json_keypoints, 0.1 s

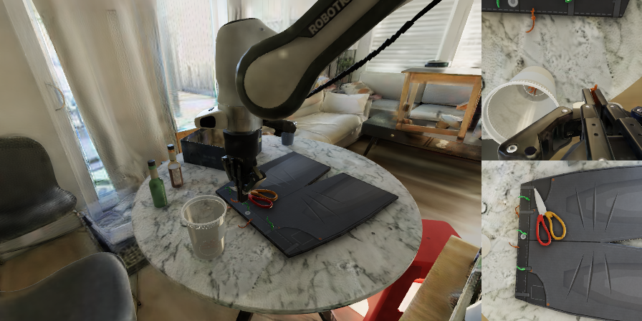R 468 250 197, 1 1 -100, -100 0 -1, 7. Camera 112 516 515, 72 -53 -45, -61 -79 -3
{"arm": {"points": [466.7, 248.6, 317.4, 481.0, 249.6, 197.5, 454.1, 249.6, 197.4]}}

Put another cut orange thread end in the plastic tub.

{"arm": {"points": [509.6, 278.6, 309.3, 519.3, 277.5, 189.3, 499.3, 277.9, 189.3]}}
